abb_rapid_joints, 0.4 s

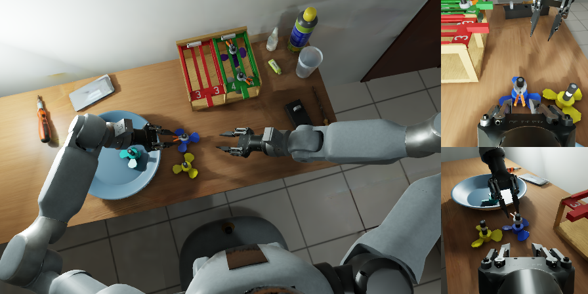R joints -153 -40 74 114 73 4 2, 414 -15 89, 34 74 -58, 91 -42 0, 40. L joints 31 -37 19 -83 -20 11 67, 464 134 45, 0 -71 -70, -100 0 0, 33. Camera 160 34 1109, 22 -4 -97, -19 -98 0
T_ROB_R: MoveAbsJ [-152.9,-40.4,73.7,113.7,72.9,4.4,2.4], vmax, fine, tool0;
T_ROB_R: g_MoveTo 39.7;
T_ROB_L: MoveAbsJ [30.7,-37.4,19.2,-83.0,-20.2,11.1,67.4], vmax, fine, tool0;
T_ROB_L: g_MoveTo 32.5;

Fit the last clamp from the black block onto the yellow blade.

T_ROB_R: MoveAbsJ [-148.7,-34.8,73.1,117.7,75.7,0.0,3.4], vmax, fine, tool0;
T_ROB_R: g_MoveTo 49.7;
T_ROB_L: MoveAbsJ [30.0,-35.9,18.5,-84.3,-21.1,12.0,68.7], vmax, fine, tool0;
T_ROB_L: g_MoveTo 33.5;
